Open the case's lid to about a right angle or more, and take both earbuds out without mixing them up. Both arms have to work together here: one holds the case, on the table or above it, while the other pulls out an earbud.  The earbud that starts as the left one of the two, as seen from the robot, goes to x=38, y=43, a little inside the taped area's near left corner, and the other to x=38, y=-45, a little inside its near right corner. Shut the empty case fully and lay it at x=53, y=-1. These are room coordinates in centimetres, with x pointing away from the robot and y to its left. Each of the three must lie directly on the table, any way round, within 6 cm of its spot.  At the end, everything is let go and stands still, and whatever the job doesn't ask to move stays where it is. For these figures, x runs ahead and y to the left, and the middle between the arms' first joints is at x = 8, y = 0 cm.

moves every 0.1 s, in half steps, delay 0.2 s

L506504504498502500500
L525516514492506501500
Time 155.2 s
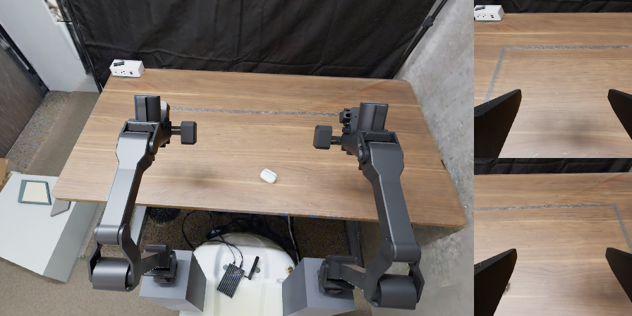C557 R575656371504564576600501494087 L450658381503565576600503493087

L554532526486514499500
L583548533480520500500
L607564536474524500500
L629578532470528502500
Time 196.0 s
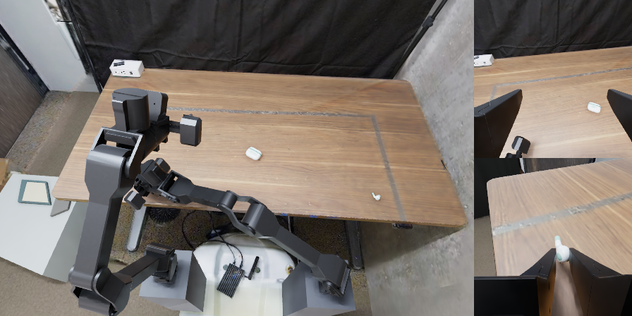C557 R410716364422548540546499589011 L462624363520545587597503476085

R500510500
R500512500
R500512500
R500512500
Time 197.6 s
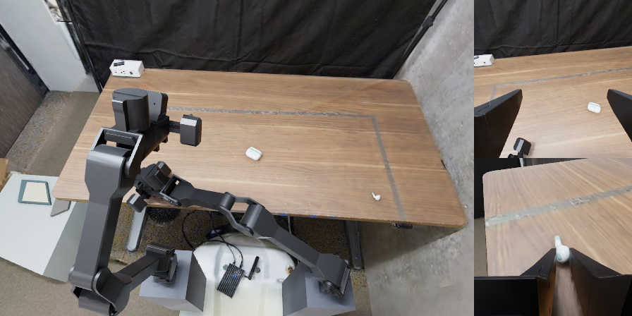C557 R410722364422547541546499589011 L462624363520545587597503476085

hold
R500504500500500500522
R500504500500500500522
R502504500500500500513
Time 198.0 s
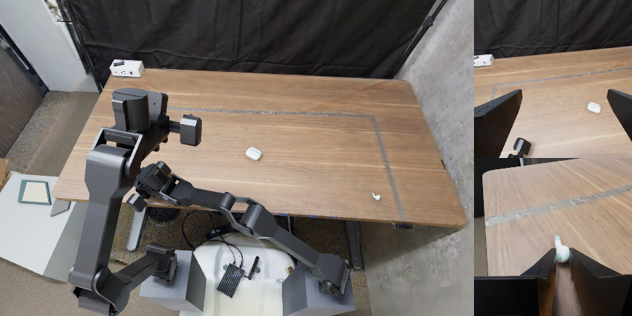C557 R410722364422548540546499589019 L462624363520545587597503476085

hold
hold
hold
hold
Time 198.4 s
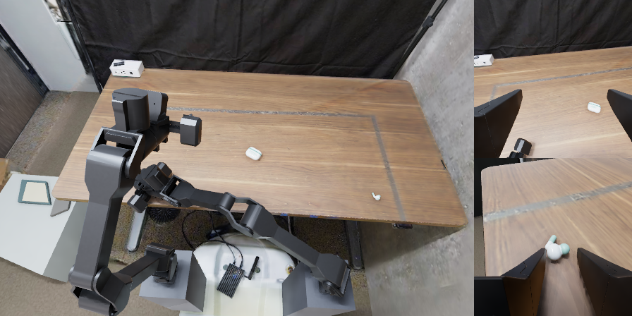C557 R410723364422548540546499589031 L462624363520545587597503476085

R512476495
R523456488
R538440479
R548434474
R546450474
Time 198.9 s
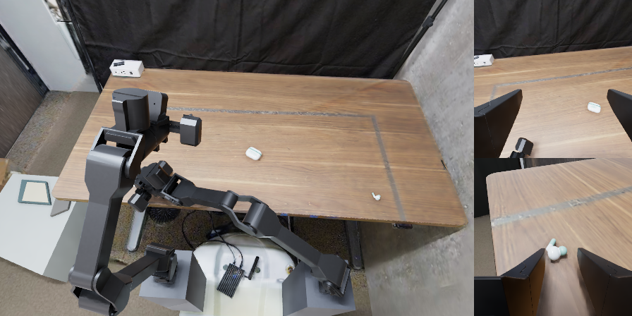C557 R414715362422548540546499589031 L462624363520545587597503476085

R540462479
R523482488
R508496495
hold
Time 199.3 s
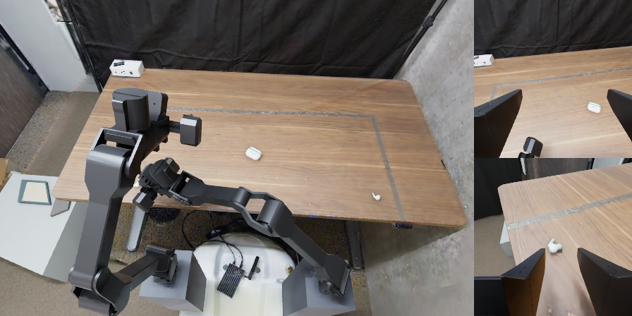C557 R421707358422548540546499589031 L462624363520545587597503476085

hold
hold
hold
hold
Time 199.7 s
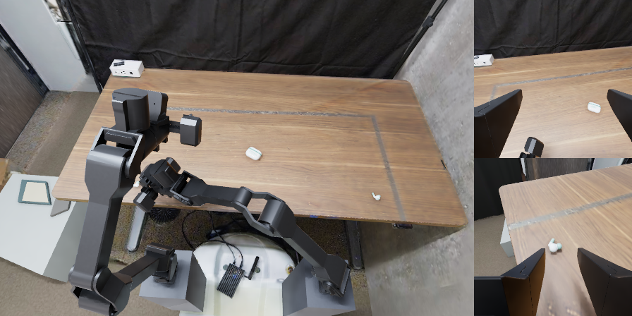C557 R421706358422548540546499589031 L462624363520545587597503476085

hold
hold
hold
hold
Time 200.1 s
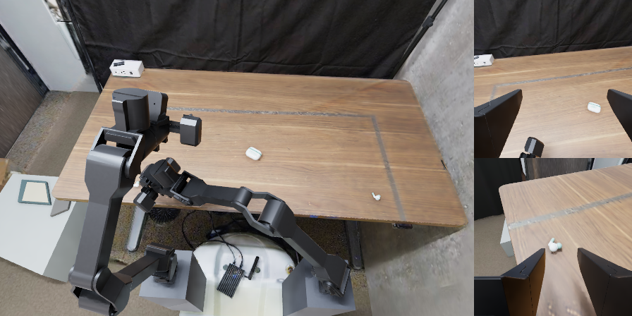C557 R422706358422548540546499589031 L462624363520545587597503476085

hold
hold
hold
hold
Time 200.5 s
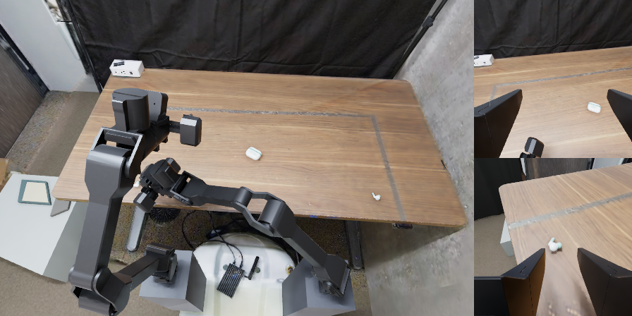C557 R422707358422548540546499589031 L462624363520545587597503476085

done
